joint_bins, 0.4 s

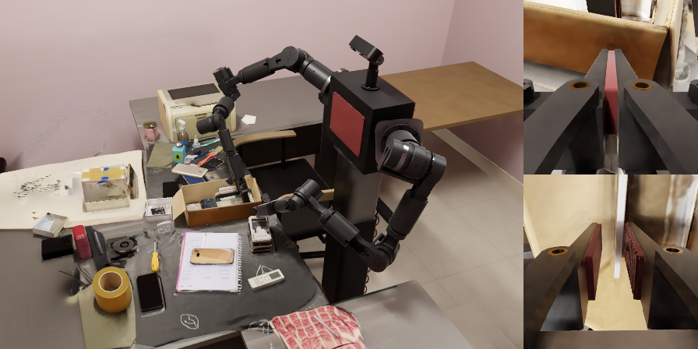R joints -52 51 56 -97 85 74 56, 374 -97 47, -15 48 -86, -6 -87 -48, 17. L joints 65 99 -64 -100 -34 64 23, 362 -40 62, 13 -77 -62, -99 -16 -1, 0. Camera 869 1408 1282, -29 -77 -56, -94 35 0

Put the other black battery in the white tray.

121 124 130 121 128 120 129 0 128 128 128 128 128 128 128 0
